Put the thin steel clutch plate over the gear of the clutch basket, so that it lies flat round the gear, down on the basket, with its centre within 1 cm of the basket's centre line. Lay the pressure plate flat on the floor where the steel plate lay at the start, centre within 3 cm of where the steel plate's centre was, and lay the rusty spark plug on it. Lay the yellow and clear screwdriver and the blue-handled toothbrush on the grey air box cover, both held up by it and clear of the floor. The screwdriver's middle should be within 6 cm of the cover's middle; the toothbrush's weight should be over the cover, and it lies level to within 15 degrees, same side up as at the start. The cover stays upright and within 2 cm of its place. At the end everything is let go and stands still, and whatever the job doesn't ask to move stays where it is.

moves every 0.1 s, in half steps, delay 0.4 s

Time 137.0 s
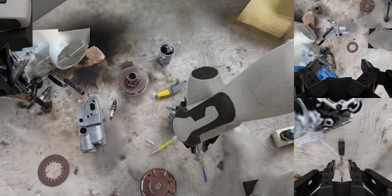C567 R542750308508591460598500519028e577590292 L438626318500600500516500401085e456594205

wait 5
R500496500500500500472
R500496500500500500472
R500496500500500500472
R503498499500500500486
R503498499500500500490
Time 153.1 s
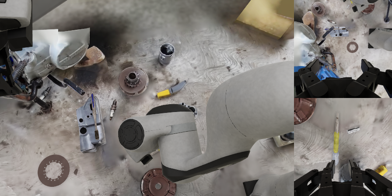C567 R517738318532591525437500578030e572591285 L438626318500600500516500401085e456594205

R507528492497508501500
R503532493497508503500
R501530492497508503500
R499528493499506504500
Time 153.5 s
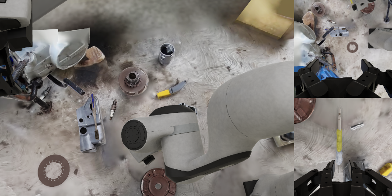C567 R520739317533591525441500580030e572591285 L438626318500600500516500401085e456594205

R498522495499506504500
R497520497499506504500
R497518497499504504500
R497518497
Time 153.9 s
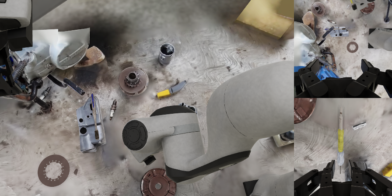C567 R521741317534591524442501581030e571591285 L438626318500600500516500401085e456594205

R499516497
R501512498
R500508500
hold
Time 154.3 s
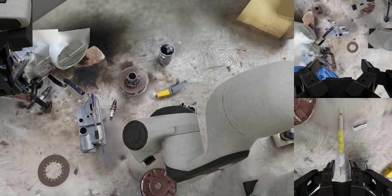C567 R521742316533591523443500582030e570591286 L438626318500600500516500401085e456594205

R499498504
R499496504
R499496504
R499496504
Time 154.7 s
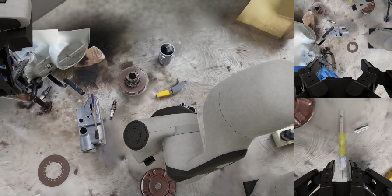C567 R521744316533592522444501583030e569592287 L438626318500600500516500401085e456594205

R497496501
R497496501
R497496501
R497496501
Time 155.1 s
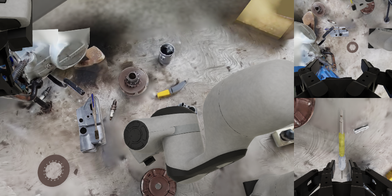C567 R521744316533592522443501582030e569592287 L438626318500600500516500401085e456594205

R497496501
R498506499
R498514499
R501520498
R501526496
R502532494
R502532494
R501532496
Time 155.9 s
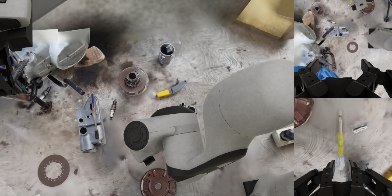C567 R520744316533592523443499582030e569592287 L438626318500600500516500401085e456594205

R501530498
R500524500
R499520502
R497516501
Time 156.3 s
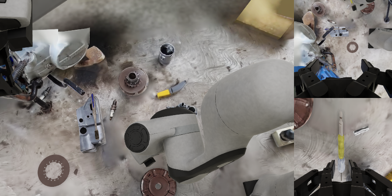C567 R521746316532592523443499582030e567593288 L438626318500600500516500401085e456594205

R497514501
R497512501
R497512501
R497512501
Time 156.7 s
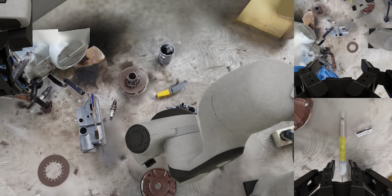C567 R521748316533592523443500582030e566594289 L438626318500600500516500401085e456594205

R498510499
R498506499
hold
hold
R498496499
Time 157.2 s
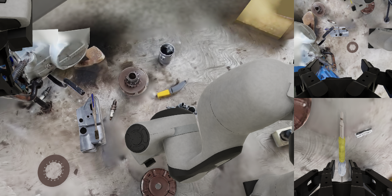C567 R521749316533592522443500582030e565595289 L438626318500600500516500401085e456594205

R501496498
R501496498
R503496499
R502496501
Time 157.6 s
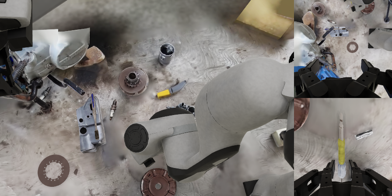C567 R520750316533592522443501582030e564595290 L438626318500600500516500401085e456594205

R502496501
R502496501
R502496501
R502496501500502500470
R502496501500502500470
R502496501500502500471
R503496499500500500485
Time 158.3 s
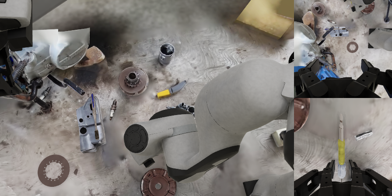C567 R520750316533592522443500582030e564595290 L438626318500600500516500401085e456594205

R503496499500500500488
R503496499500500500488
R503496499500500500488
hold
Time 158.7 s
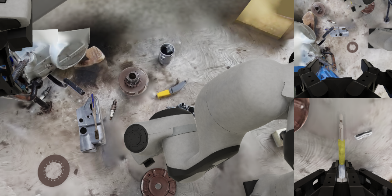C567 R520750316533592522444500583011e564595290 L438626318500600500516500401085e456594205

hold
R503498497
R505500498
R504480495
R502460494
R492446482
R484438465499498502490
R468442444497492503490
R457450429496490505490
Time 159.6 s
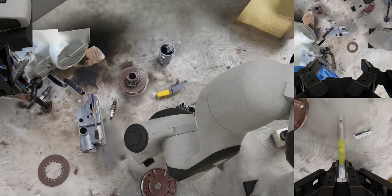C567 R520748316533591523444499583011e566594288 L438626318500600500516500401085e456594205

R461464431495490502490
R449472439495484502490
R438476451493480501490
R420476474494472500490
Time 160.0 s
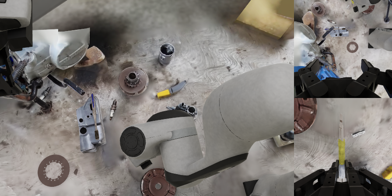C567 R516740312531592526442497581011e570591284 L438626318500600500516500401085e456594205

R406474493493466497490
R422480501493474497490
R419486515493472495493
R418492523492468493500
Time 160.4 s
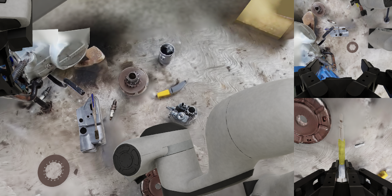C567 R509735304526592529434495575011e572590280 L438626318500600500516500401085e456594205

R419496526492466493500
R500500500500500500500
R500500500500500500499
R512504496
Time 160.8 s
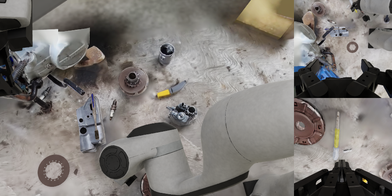C567 R499729306521593531424496565001e572590280 L438626318500600500516500401085e456594205

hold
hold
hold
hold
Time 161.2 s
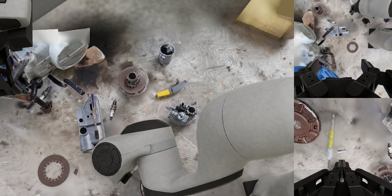C567 R497728307521593531422496563001e571590280 L438626318500600500516500401085e456594205

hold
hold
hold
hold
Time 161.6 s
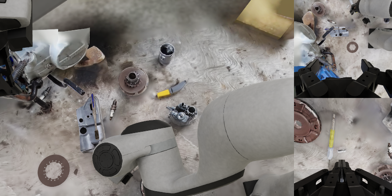C567 R496728306520593532422496562001e571590280 L438626318500600500516500401085e456594205

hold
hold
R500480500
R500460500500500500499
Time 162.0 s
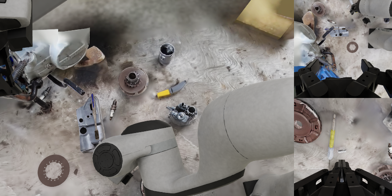C567 R497728306521593531422496563001e571590280 L438626318500600500516500401085e456594205

R514486497499510497499
R527518491498520495499
R539552483496526494529
R541570478494530493529
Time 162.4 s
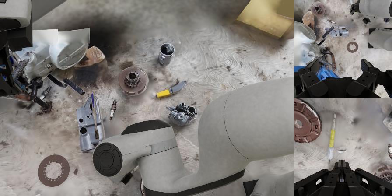C567 R497727307520593532421496562001e572590280 L438626318500600500516500401085e456594205

R535576477494528493529
R516560481493522495517
R506554485494518498506
R497548490496516500500
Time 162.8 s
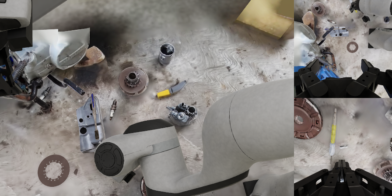C567 R502729307525591532425497566013e572590280 L438626318500600500516500401085e456594205

R492546493497514503500
R491544494497512501500
R491538496497510501500
R488536497499508502500
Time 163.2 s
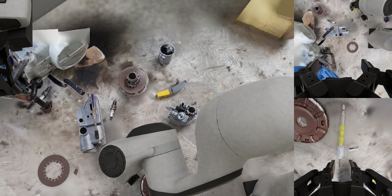C567 R506735305530591529430500571030e569591282 L438626318500600500516500401085e456594205

R485536500499508502500
R482536501499506502500
R482538501499506502500
R481534503501506503500
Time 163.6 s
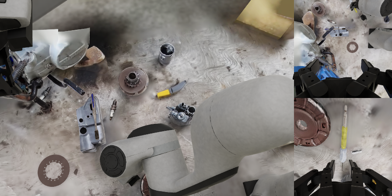C567 R507738304531591527431501573030e567593283 L438626318500600500516500401085e456594205

R481530503501506503500
R480524503501506503500
R480520503501506503500
R480518503501506503500
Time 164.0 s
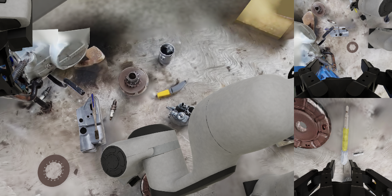C567 R507741304531591527432502573030e565593284 L438626318500600500516500401085e456594205

R480518503501506503500
R482518501
R487516499
R492510499
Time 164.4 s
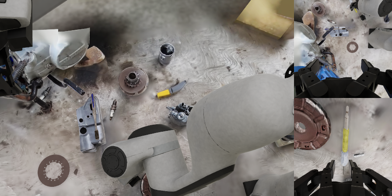C567 R507741304531591527432501574030e564594285 L438626318500600500516500401085e456594205

R496504499
hold
R502492501
R504492501
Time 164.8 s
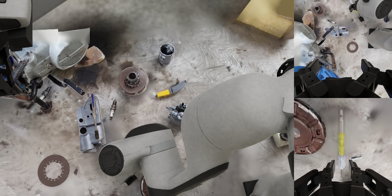C567 R505744304531591526434501575030e562596286 L438626318500600500516500401085e456594205

R504492501
R504492501
R504492501
R504492501
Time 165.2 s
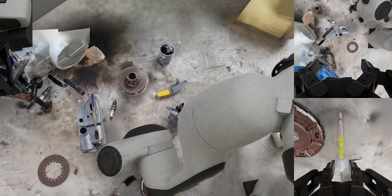C567 R504744304531592526434501575030e561596286 L438626318500600500516500401085e456594205

R504492501
R504494500
R506496500
R509498499
R509500499
R507500499
R504500500
hold
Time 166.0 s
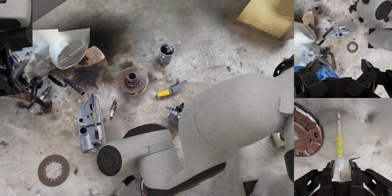C567 R504744305530592526434500575030e561596286 L438626318500600500516500401085e456594205

hold
hold
hold
R502510501
